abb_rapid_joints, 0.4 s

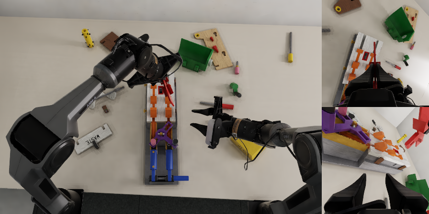R joints 11 103 -26 -64 -56 -22, 274 -79 80, 35 81 -47, 84 -5 54, 38. L joints -37 107 -93 -5 61 -58, 362 35 184, 24 -25 -94, 40 -86 33, 4. Camera -3 12 840, 38 3 -93, 5 -100 -1
T_ROB_R: MoveAbsJ [10.7,103.2,-26.3,-64.1,-56.0,-22.3], vmax, fine, tool0;
T_ROB_R: g_MoveTo 38.3;
T_ROB_L: MoveAbsJ [-36.7,107.1,-92.7,-5.1,60.7,-57.8], vmax, fine, tool0;
T_ROB_L: g_MoveTo 3.6;

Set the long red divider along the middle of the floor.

T_ROB_R: MoveAbsJ [10.1,104.0,-25.3,-64.1,-56.8,-22.7], vmax, fine, tool0;
T_ROB_R: g_MoveTo 39.1;
T_ROB_L: MoveAbsJ [-43.5,106.7,-91.9,13.6,60.5,-58.4], vmax, fine, tool0;
T_ROB_L: g_MoveTo 0.0;
